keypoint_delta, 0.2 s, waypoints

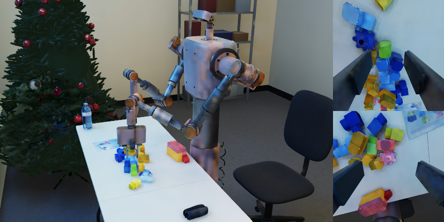R -190 763 1869, -1 100 0, -1 0 100, 71. L -178 822 1578, -1 100 1, -98 -1 -19, 43. Camera 945, 0 34 94, 100 0 0

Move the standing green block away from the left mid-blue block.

R514501477531497504533498495 L500501498507500496498499494
